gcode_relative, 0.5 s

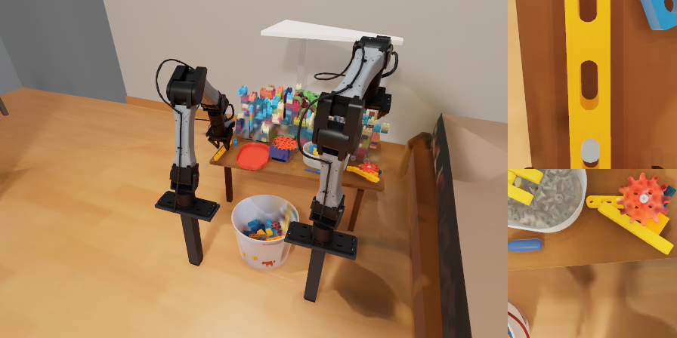R 279 -273 603, 47 0 -88, 0 -100 0, 98. L 378 265 318, 25 -1 -97, -1 -100 1, 44. Camera -661 -246 998, 77 27 -57, 33 -94 0

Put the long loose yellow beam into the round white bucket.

T2 G91 G1 X1.7 Y0.1 Z-5.4 A0.0 B0.0 C0.0 S43.9
